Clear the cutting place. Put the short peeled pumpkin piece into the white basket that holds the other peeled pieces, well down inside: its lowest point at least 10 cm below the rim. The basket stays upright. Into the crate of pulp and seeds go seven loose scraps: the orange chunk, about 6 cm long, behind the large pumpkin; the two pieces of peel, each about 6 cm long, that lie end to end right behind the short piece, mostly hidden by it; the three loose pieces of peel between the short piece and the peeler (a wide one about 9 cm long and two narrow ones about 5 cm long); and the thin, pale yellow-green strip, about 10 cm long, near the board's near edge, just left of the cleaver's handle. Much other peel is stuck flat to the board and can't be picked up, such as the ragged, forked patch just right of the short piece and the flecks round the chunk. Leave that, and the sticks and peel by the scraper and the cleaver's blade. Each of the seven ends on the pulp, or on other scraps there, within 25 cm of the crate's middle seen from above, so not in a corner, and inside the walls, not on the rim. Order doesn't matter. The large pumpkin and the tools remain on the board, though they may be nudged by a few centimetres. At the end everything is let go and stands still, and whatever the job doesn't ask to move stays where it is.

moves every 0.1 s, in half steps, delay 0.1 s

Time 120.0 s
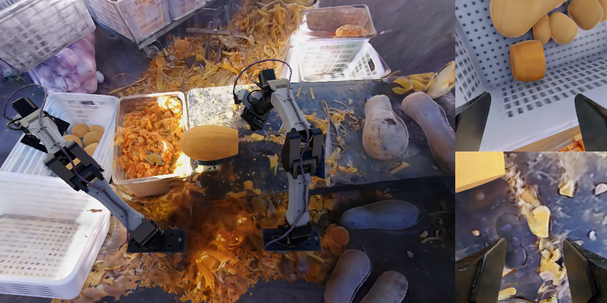C561 R525713400458590516533499594058 L320715379447581524530491595087

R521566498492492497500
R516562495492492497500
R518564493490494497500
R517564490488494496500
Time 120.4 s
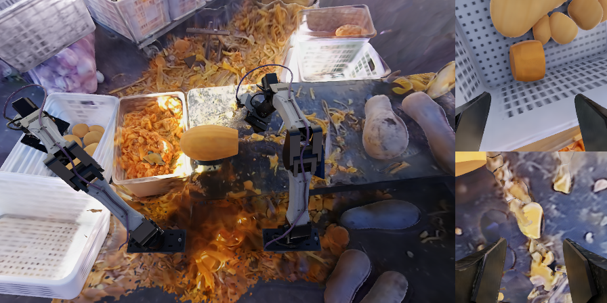C561 R528719402459590516530497595058 L320715379447581524530491595087

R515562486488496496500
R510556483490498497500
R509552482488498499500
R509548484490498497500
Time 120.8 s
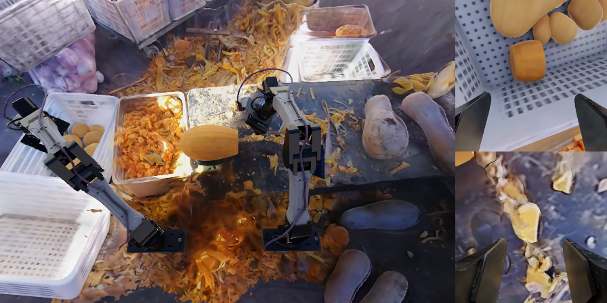C561 R529724403459590515528497596058 L320715379447581524530491595087

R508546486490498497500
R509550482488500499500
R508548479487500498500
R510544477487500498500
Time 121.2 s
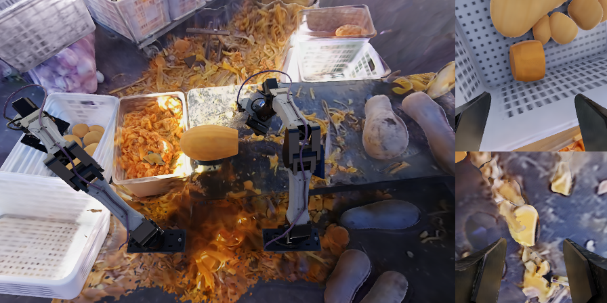C561 R529726403459590515528496596058 L320715379447581524530491595087

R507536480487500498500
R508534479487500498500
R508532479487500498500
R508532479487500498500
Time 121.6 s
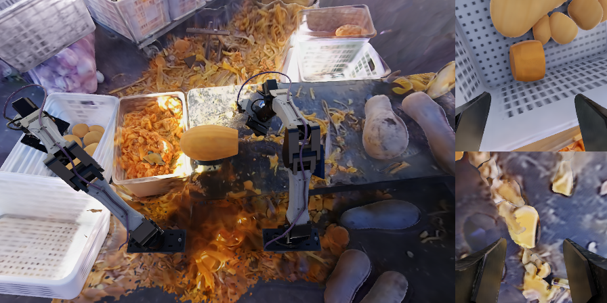C561 R529727404459590515528497596058 L320715379447581524530491595087

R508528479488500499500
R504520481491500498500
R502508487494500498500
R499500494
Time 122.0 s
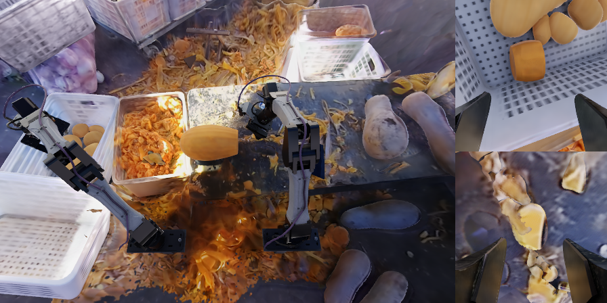C561 R530731402460591512528500596058 L320715379447581524530491595087

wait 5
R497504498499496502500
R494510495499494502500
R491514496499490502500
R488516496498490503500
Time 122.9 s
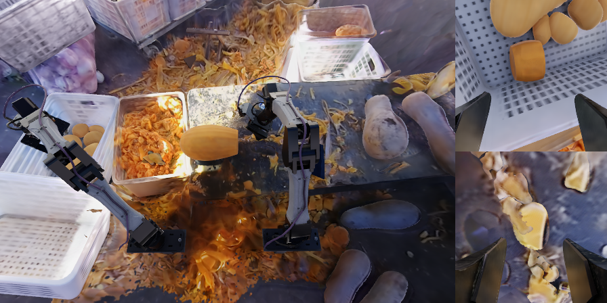C561 R531731401461591511527500596058 L320715379447581524530491595087

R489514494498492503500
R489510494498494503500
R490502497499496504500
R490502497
